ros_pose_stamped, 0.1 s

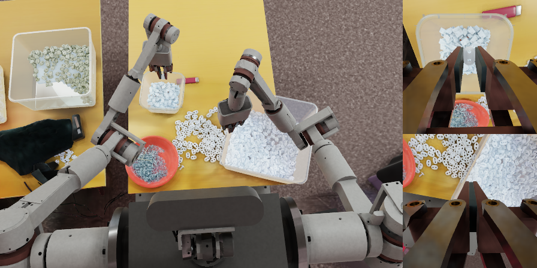R 339 -97 268, 0 0 -100, 21 -98 0, 0. L 592 117 163, 0 1 -100, -13 -99 -1, 14. Camera 4 3 1302, 30 -1 -95, -6 -100 -1
right_pose: {position: {x: 0.3391, y: -0.0973, z: 0.2684}, orientation: {x: 0.994, y: 0.107, z: -0.002, w: 0.001}}
right_gripper: {position: 0.0000}
left_pose: {position: {x: 0.5917, y: 0.1175, z: 0.1626}, orientation: {x: -0.998, y: 0.065, z: 0.000, w: 0.003}}
left_gripper: {position: 0.0137}

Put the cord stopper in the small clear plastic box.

right_pose: {position: {x: 0.3374, y: -0.0958, z: 0.2672}, orientation: {x: 0.994, y: 0.108, z: -0.001, w: 0.003}}
right_gripper: {position: 0.0004}
left_pose: {position: {x: 0.5919, y: 0.1178, z: 0.1626}, orientation: {x: -0.998, y: 0.065, z: 0.000, w: 0.005}}
left_gripper: {position: 0.0082}
